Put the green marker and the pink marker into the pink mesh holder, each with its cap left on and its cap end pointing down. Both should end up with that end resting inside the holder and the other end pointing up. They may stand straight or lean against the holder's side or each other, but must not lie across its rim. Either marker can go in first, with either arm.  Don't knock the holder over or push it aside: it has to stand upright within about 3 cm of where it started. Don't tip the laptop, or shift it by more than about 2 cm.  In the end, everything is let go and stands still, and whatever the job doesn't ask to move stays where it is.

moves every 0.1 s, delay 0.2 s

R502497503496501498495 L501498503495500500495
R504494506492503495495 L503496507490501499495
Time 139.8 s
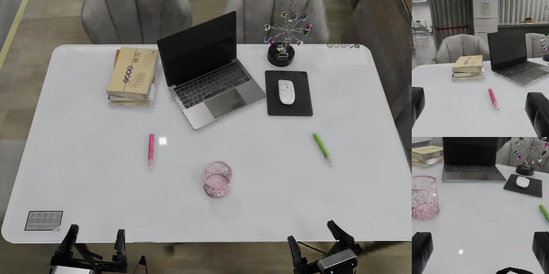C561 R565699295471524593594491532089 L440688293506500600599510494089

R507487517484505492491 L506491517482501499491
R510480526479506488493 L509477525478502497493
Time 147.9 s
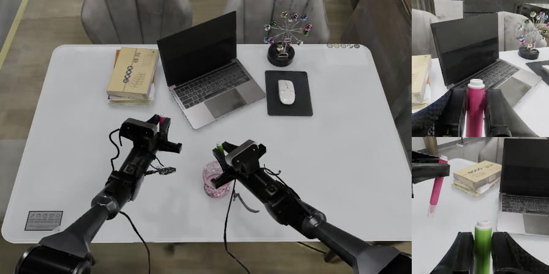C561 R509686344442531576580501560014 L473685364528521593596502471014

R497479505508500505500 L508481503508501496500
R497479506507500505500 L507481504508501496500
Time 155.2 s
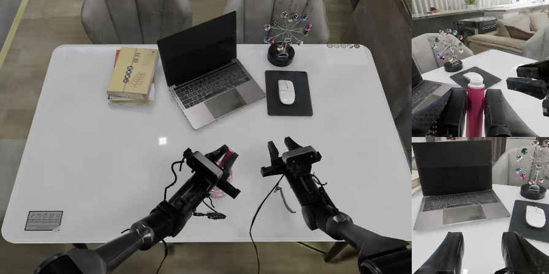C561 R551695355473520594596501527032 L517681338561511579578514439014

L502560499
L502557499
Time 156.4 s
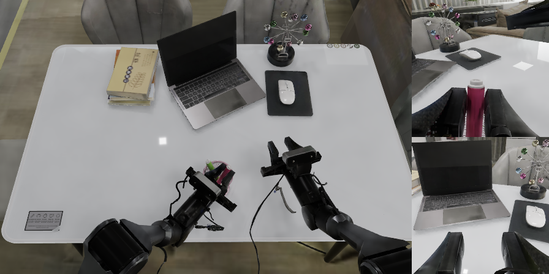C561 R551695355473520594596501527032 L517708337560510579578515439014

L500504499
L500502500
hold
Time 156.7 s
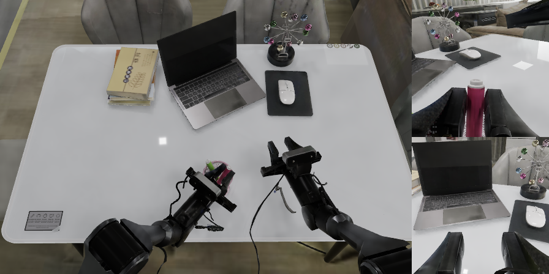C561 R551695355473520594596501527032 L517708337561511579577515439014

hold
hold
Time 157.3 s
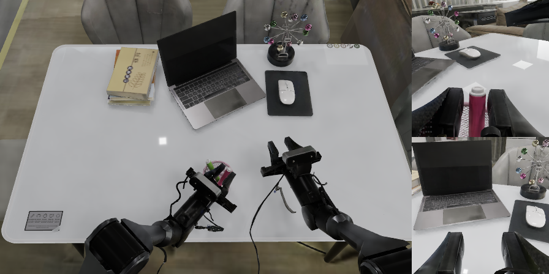C561 R551695355473520594596501527032 L517709337561511579577515438025

hold
hold
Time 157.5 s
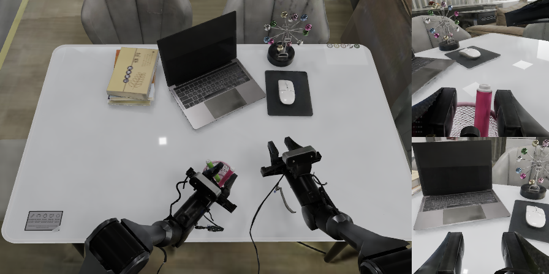C561 R551695355473520594596501527032 L517709337561511579577515438032

hold
L497494497
L494487494
L483473491500497500500
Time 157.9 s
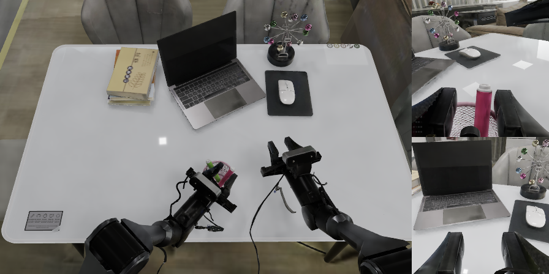C561 R551695355473520594596501527032 L517709337561511579577515438032

L473462490500495500500
L462466501500491501500
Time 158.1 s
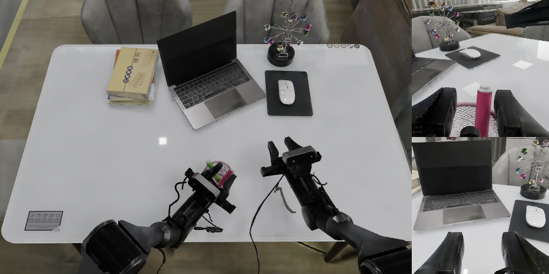C561 R551695355473520594596501527032 L516707336561511579577515438032

L454476513500488501500
L459490519499489502500
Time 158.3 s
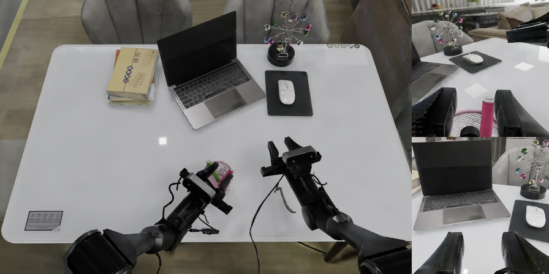C561 R551695355473520594596501527032 L512700334559510580579514440032

L467497518499492502500
L481501511499495502500
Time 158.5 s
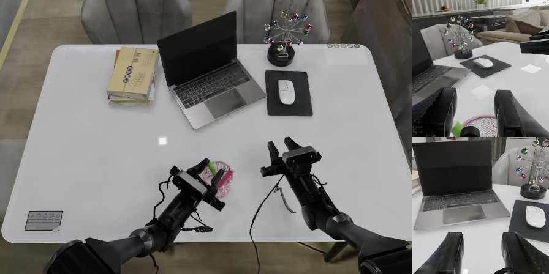C561 R551695355473520594596501527032 L506695335554509583582514445032

L491503506
L497503502
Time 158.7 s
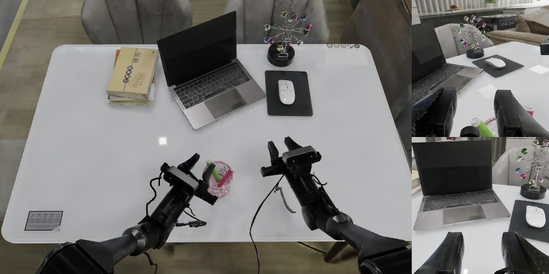C561 R551695355473520594596501527032 L500694338550509586585514449032

L498503501
L498503501
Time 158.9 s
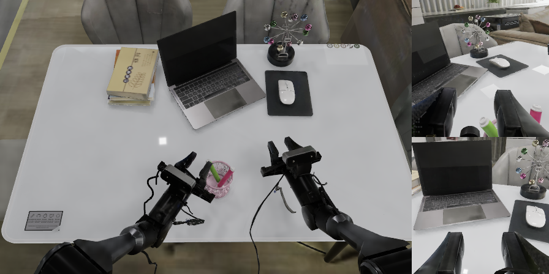C561 R551695355473520594596501527032 L499694339549510587585515450032

L499503501
L499502500
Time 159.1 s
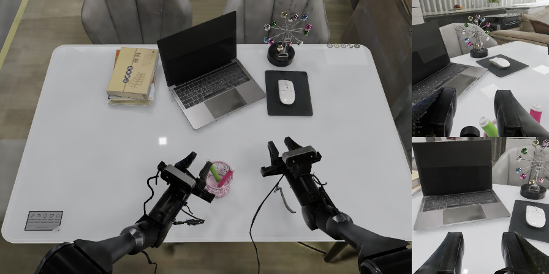C561 R551695355473520594596501527032 L499694339549510587585515450032

hold
hold
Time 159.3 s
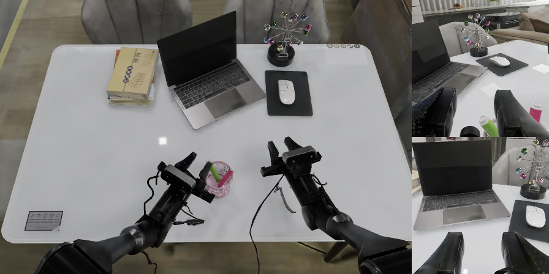C561 R551695355473520594596501527032 L499695339549511587585515450032

hold
hold
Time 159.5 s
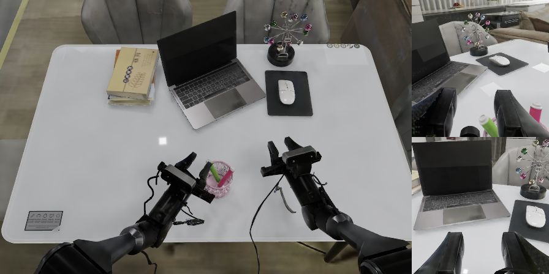C561 R551695355473520594596501527032 L499695339549511587585515450032

hold
hold
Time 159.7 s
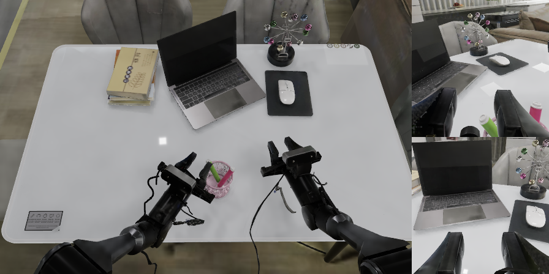C561 R551695355473520594596501527032 L499695339549511587585515450032

hold
hold
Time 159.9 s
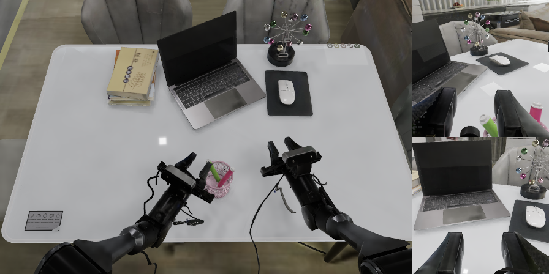C561 R551695355473520594596501527032 L499695339549511587585515450032

hold
hold
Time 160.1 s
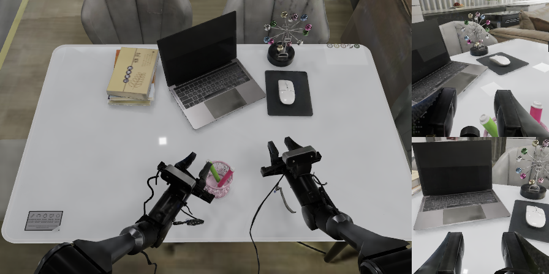C561 R551695355473520594596501527032 L499695339549511587585515450032

hold
hold
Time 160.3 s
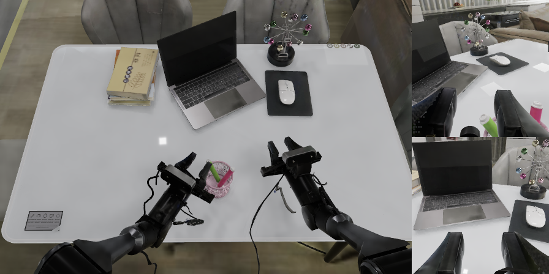C561 R551695355473520594596501527032 L499695339549511587585515450032

hold
hold
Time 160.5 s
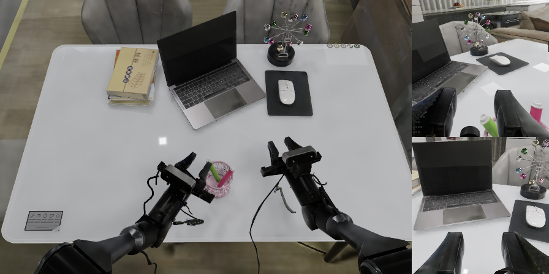C561 R551695355473520594596501527032 L499695339549511587585515450032

done
